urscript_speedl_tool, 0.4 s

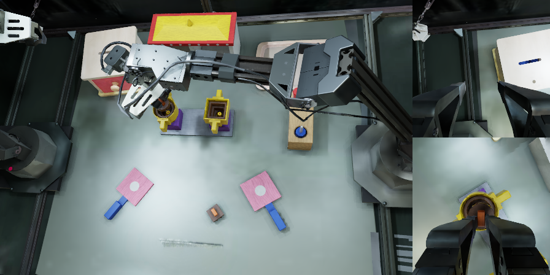R -244 720 370, -15 98 13, 60 -1 80, 8. L -542 622 516, 7 90 43, 99 0 -16, 43. Camera 854, -17 92 35, 98 18 0

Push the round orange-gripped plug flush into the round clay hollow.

speedl(in_tool([0.000, 0.001, 0.003, 0.00, 0.00, 0.00]), a=5) # right
rq_move(255) # right
speedl(in_tool([0.000, 0.000, 0.000, 0.00, 0.00, 0.00]), a=5) # left
rq_move(80) # left
